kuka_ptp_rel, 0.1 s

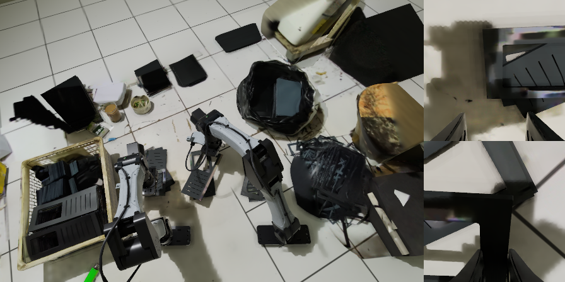R joints 39 128 109 -72 0 -31, 333 39 72, -2 0 -100, 94 -34 -2, 21. L joints 16 71 47 -67 0 -76, 172 281 91, -1 -1 -100, 100 4 -1, 46. Camera -85 28 963, 47 1 -88, -1 -100 -2

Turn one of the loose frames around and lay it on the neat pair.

R: PTP_REL {A1 -0.06, A2 0.63, A3 1.03, A4 -0.16, A5 -0.15, A6 -2.10}
R: GRIP(6.6)
L: GRIP(44.7)
